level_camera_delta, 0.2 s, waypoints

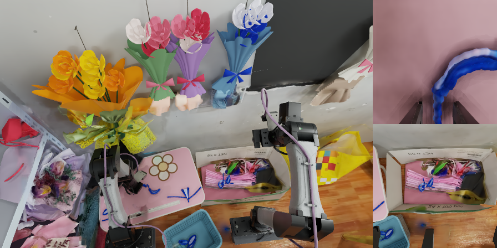R 299 684 396, -4 90 44, 100 0 8, 90. L -332 1158 339, 0 100 0, 88 0 -47, 24. Camera 1455, -2 82 57, 100 3 0

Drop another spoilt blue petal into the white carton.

R500500500 L500501497499500501499
